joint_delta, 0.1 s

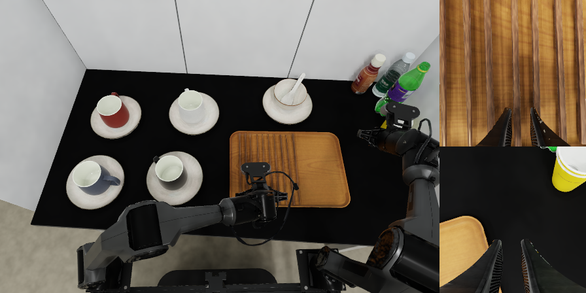R joints -24 83 -60 9 39 -15, 337 -462 154, 55 -16 -82, -29 -96 0, 16. L joints -76 126 -98 24 58 -86, 207 -140 25, 36 -14 -92, -2 -99 14, 16. Camera -25 -16 832, 44 0 -90, 0 -100 0

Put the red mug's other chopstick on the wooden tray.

R500500500500500500501 L521437549507492568501
